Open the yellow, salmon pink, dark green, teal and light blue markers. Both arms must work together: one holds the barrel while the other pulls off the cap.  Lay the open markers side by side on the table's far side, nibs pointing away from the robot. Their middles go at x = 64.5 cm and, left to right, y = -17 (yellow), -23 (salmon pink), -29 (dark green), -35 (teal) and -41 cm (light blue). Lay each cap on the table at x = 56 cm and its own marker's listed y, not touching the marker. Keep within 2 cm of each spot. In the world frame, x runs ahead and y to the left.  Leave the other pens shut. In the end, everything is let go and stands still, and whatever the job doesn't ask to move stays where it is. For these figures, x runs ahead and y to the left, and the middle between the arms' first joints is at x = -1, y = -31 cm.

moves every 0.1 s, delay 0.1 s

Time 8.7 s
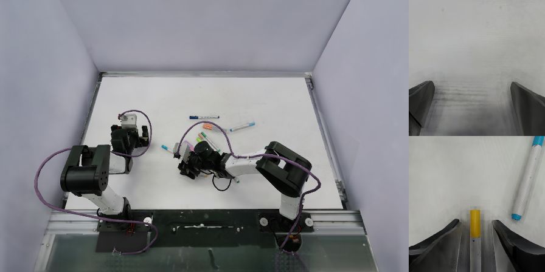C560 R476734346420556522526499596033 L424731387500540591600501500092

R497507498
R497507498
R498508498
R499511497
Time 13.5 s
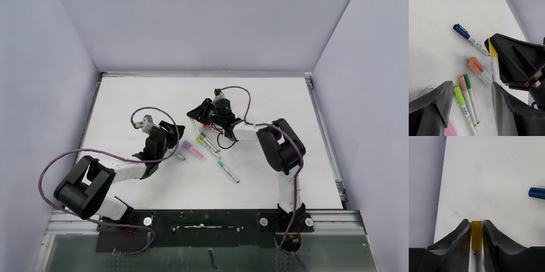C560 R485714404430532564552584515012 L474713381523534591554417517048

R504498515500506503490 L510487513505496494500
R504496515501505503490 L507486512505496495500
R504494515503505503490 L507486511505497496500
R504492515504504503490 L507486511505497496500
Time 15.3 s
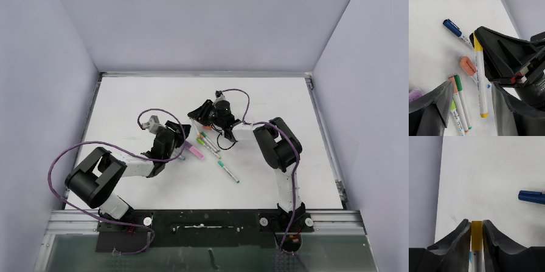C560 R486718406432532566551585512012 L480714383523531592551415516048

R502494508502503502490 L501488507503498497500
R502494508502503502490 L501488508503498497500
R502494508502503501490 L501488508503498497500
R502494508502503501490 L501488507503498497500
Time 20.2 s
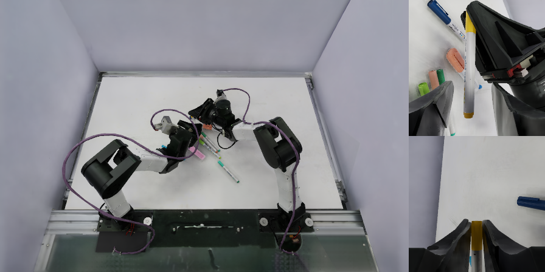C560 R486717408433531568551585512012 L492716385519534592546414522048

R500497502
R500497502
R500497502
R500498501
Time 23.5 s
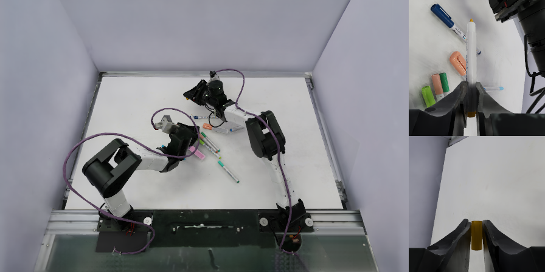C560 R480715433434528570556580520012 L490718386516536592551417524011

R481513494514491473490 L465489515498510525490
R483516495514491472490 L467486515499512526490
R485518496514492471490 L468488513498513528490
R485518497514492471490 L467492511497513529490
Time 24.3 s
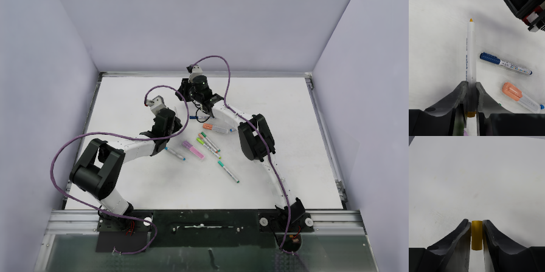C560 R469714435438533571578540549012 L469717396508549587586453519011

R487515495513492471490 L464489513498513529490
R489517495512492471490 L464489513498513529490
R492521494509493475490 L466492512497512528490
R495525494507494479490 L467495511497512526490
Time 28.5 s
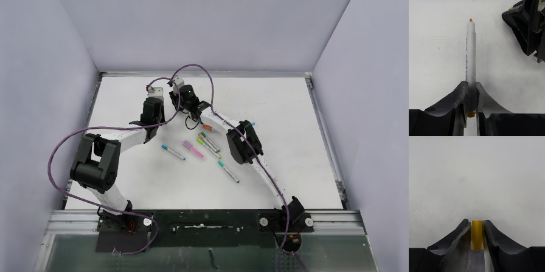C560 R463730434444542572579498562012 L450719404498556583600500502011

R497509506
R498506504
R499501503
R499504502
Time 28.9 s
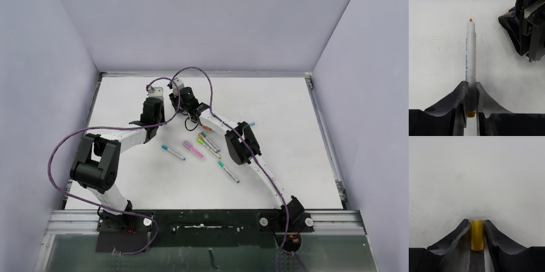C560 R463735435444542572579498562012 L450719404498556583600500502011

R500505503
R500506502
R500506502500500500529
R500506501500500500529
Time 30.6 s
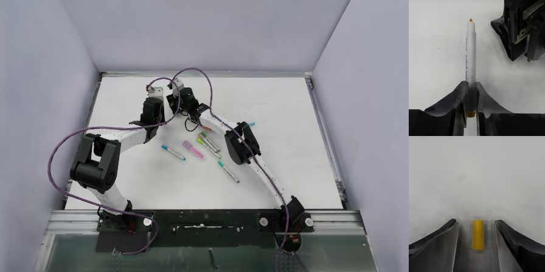C560 R462734435443540572578498562039 L450719404498556583600500502011

R506427495507501506500
R516438483505501504500
R522446476504501504500
R523455476503501503500
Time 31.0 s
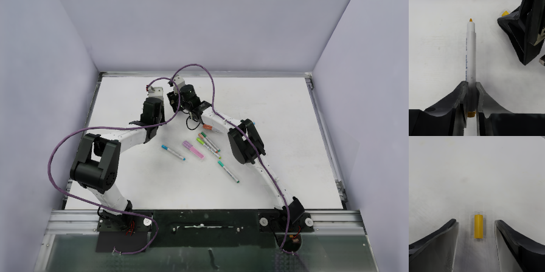C560 R465727431443541572578498563039 L450719404498556583600500502011

R523457477504501503521
R524459477504502504521
R528464472502502502516
R521462481504502503500
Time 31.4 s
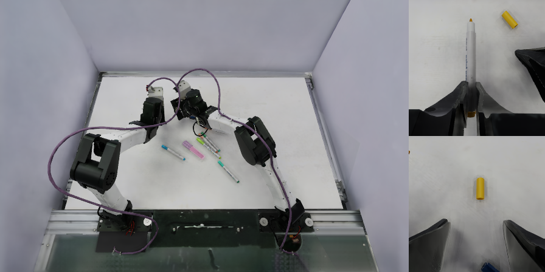C560 R473727420445546569578498563059 L450719404498556583600500502011

R520460483504502504500 L501500504
R522463480504502503500 L502499508
R529470472502502502500 L503499512
R522469480502502502500 L504497513
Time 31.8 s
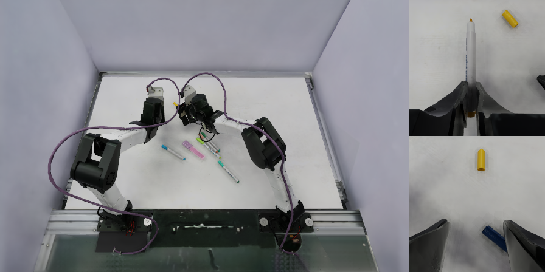C560 R480726411446550568577498563060 L450720404498556583600500502011

R522468481503503503500 L507492524
R523470479502503502500 L510489533
R531478470500503500500 L513489541
R524476479501503501500 L510493532
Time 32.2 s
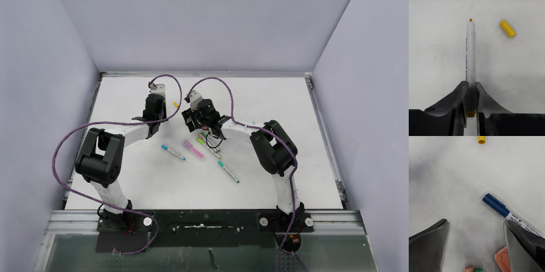C560 R487724403447553566577498563060 L452719410498556583600500503011

R521476482501503502500 L510495532
R521481483501503501500 L510495534
R525488477499503500500 L513493544
R520486483 L510494534
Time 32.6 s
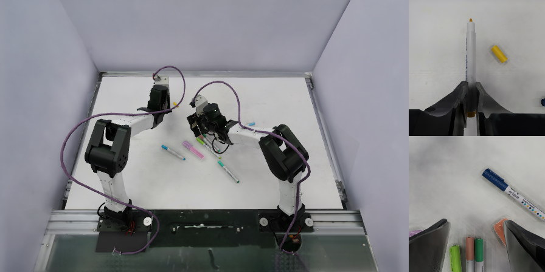C560 R493723395448555565577498563060 L455719421498555584600499502011

R514486490501503501500 L510496533
R510488495501503502500 L510496533
R510494495501503501500 L513495543
R510493497501503502500 L510496532
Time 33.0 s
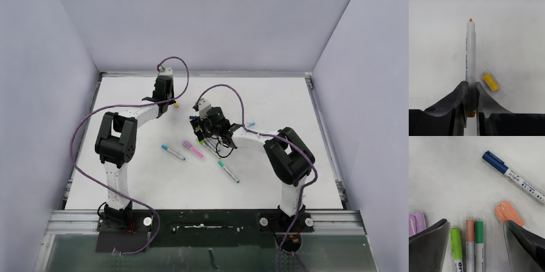C560 R496724391449557564577497563060 L459718433498554584600499503011

R506492500503502503500 L509498530
R504492503504503504500 L509499531
R502492503504502504500 L510497533
R502494503503502504500 L507505525
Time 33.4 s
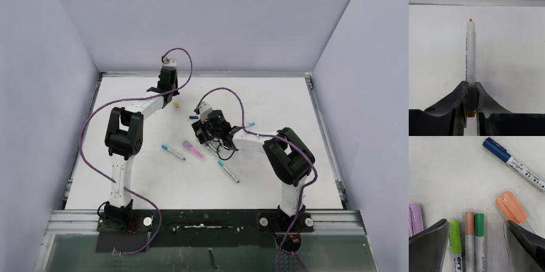C560 R497727390450558564577497563060 L462717444498554584600499502011

R502497504503502503500 L504514514497500501490
R502498503503502503500 L502523507
R502498502502502502500 L502527505
R503499502501502502500 L501519504
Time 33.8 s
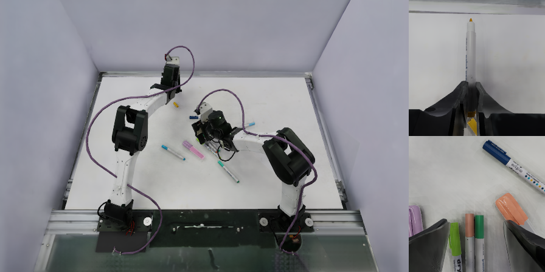C560 R497727390449556565578498563060 L464722449498556583600500503011

R503498503 L501517504
R504499502 L501517503
R503499502 L501518503
R503499502 L501519503
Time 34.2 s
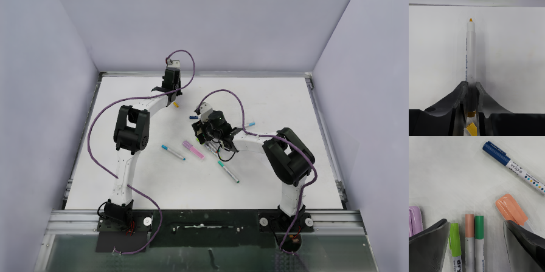C560 R497727390449556565578498563060 L464727449498556583600500503011

R503499501 L501517503
R503499501 L501512502
R503499502 L501510502
R503499502 L501509502
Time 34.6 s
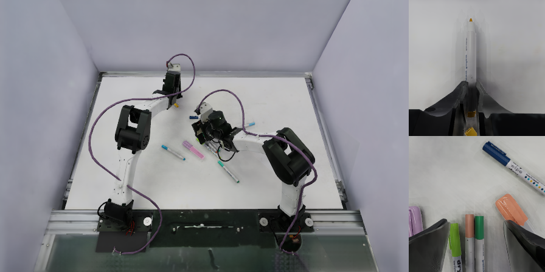C560 R497727390449556565578498563060 L464731449498556583600500503011

R503499502 L501509503
R503499502 L501511502
R503499502 L501512501
R503499501 L501511501
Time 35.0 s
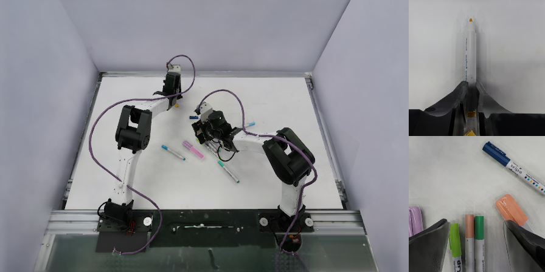C560 R497727390449555565578498563060 L464733450498556583600500502011

R503500501 L501509501
R503499501 L501507501
R502498502 L501505501
R502498502 L501505501
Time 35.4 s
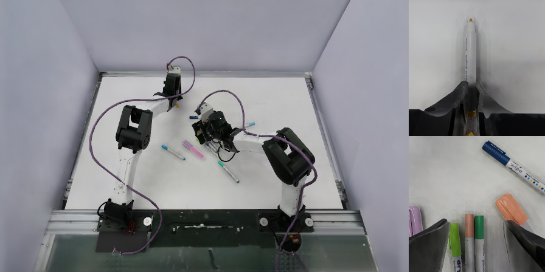C560 R497727390449555566578498563060 L464734449498556583600500502011

R503498502 L501505501
R502498501 L501505501
R502498501 L501505501
R502498501 L501505501
R502498501 L501504500
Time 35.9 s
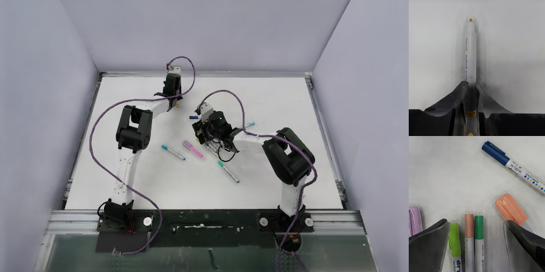C560 R497727390449555566578498563060 L464735450498556583600500502011

R502498501 L501502500
R502498501
R502498501
R501498501
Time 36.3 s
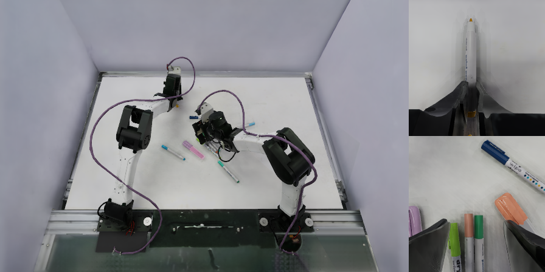C560 R498727390449555566578498562060 L464735450498556583600500502011

R500497501
R500497501
R500497501
R499497501
R499497500
R499497500
R499497500
R499497500
R499497500
R499497500
R499497500
R499497500
R499497500
R501500501501500500461
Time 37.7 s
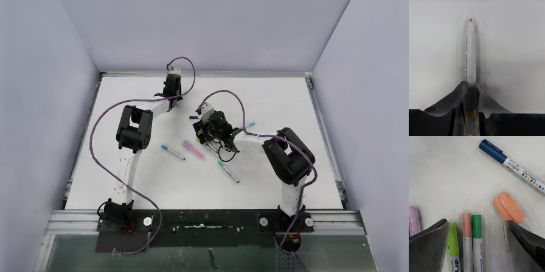C560 R498727391449555566579498562060 L464735450498555583600499502011

R502503501501499500461
R504510502501499500471
R505517502
R504521502
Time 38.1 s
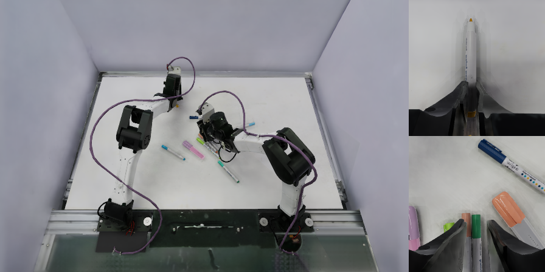C560 R499728391449555567579498561022 L464735450498555583600499502011

R501524501
R500525499499497499500
R499524499499497499500
R500523498498497498500
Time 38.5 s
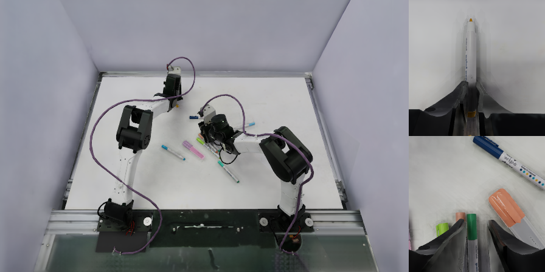C560 R500732391450554568580498561022 L464735450498555583600499502011

R501523498498497498500
R502524496497497497500
R504527494496497496500
R505526493496497496500
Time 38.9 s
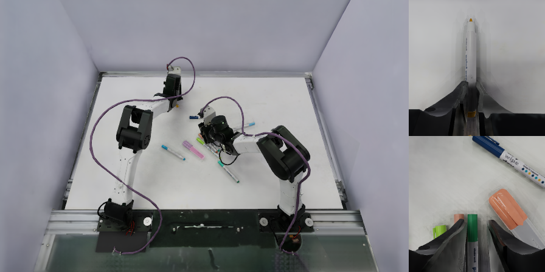C560 R499734392449553568580498561022 L464735450498555583600499502011

R506525494496497496500
R507524494496497496500
R506520496496497497500
R506520496496498496500
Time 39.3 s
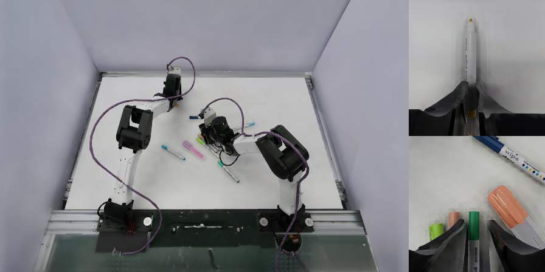C560 R500735392449553568579498561021 L464735450498555583600499502011

R506520496496498496500
R505519495496497496500
R504519495496497496500
R502511497497497497500
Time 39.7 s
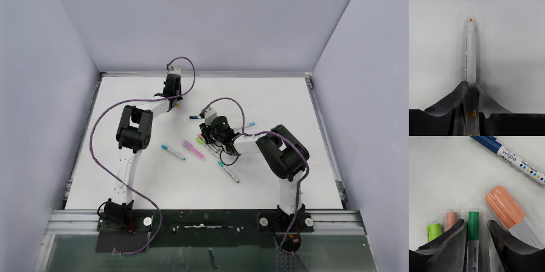C560 R501735392449553568579498561021 L464735450498555583600499502011

R500504499498497498500
R499503499498497498500
R499503499498497498500
R499503499498497498500
R499503499498497498500
R499503499498498498500
R499503499498498498500
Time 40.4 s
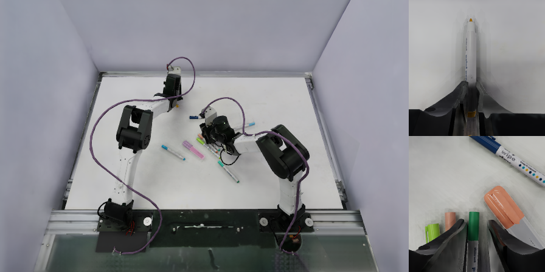C560 R501735393449553568579498561021 L464735450498555583600499502011

R500503499
R500503499
R500503499
R500503499
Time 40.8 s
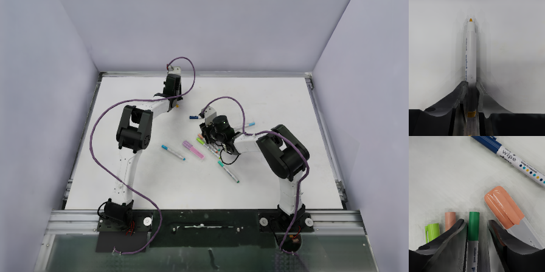C560 R501735393449554567579498562021 L464735450498555583600499502011

R500503499
R500503499
R500503499
R500503499
R500503499
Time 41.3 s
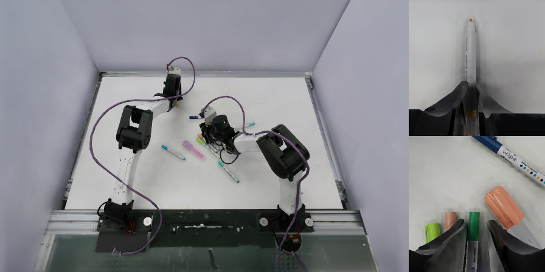C560 R501735393449554566578498562021 L464735450498555583600499502011

R500502499
R500502499
R500503499
R500502499
R500502499
R500503499
R500502499
R500503499
R500503499
R500502499
R500502499
R500502499
R501506498 L500500500500500500530
R502510497 L500500500500500500530
R503514496498500499479 L500499500500500500527
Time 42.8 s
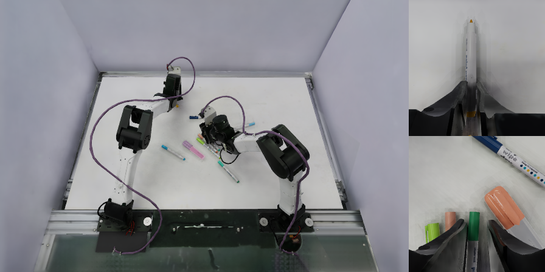C560 R501735393449554566578498562021 L464735450498555583600500503025

R504517495498500498479 L500497500
R503517494497500498487 L500483501502501500500
R503517494497500498489 L501470501505501499500
R503516493497500498489 L501455502507501498500
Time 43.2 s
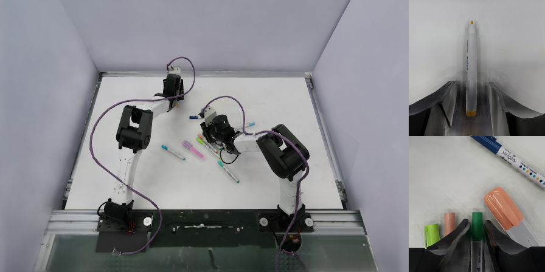C560 R501735393449554567578498562012 L464735450498555584600500503040

R504515493497500498489 L501441503510501498500
R503514493497500498490 L501432504511500498500
R503500493497500498490 L501425507513500497500
R503500494497500498490 L502429509513500497500
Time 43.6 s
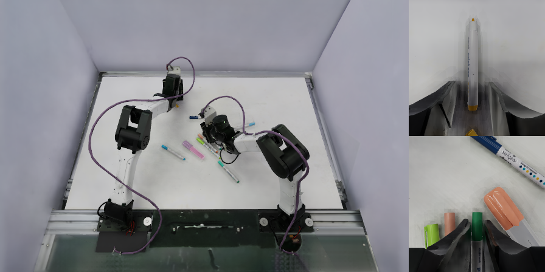C560 R501735393449554567578498562012 L463733449498555583600500502040

R504487493497500498490 L503431509513500497500
R504473493 L502441507511500497500
R503458494 L502446507510501497500
R500449498 L502447507510501497500
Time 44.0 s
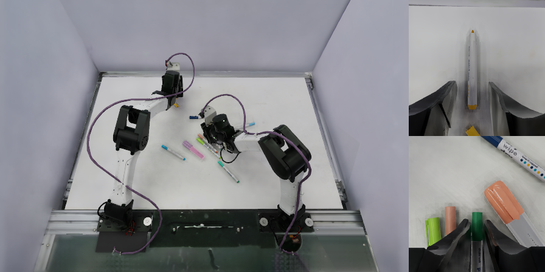C560 R502735391450559564578498563012 L464728449499553585600499502040

R497446504502501505490 L502446507510500497500
R497452505501502507490 L502446506511500497500
R498466507498505512490 L505445497511499493507
R498475509495508516490 L509445488511499489507
